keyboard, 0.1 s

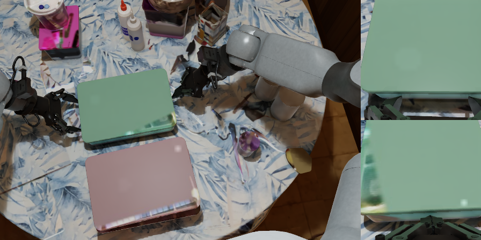R -21 1020 459, -59 80 -9, -16 0 99, 0. L -290 1028 403, 57 82 11, 19 0 -98, 89. Camera 1066, 0 93 36, 100 0 0

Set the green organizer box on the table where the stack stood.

R> d7 f4 w2 l1 L> a7 f2 s2 j1
